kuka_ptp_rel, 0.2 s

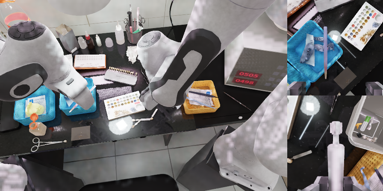R joints 1 4 -4 -162 -11 150 65, 227 -199 79, -14 -27 -95, 54 -83 15, 17. L joints 7 -13 7 -166 3 153 39, 229 135 164, -1 0 -100, -70 -72 1, 77. Camera -110 -60 728, 48 -6 -88, -14 -99 -1

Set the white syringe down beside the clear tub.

R: PTP_REL {A1 0.65, A2 4.54, A3 -0.14, A4 -0.21, A5 -3.26, A6 4.42, A7 3.46}
R: GRIP(12.2)
L: GRIP(78.0)
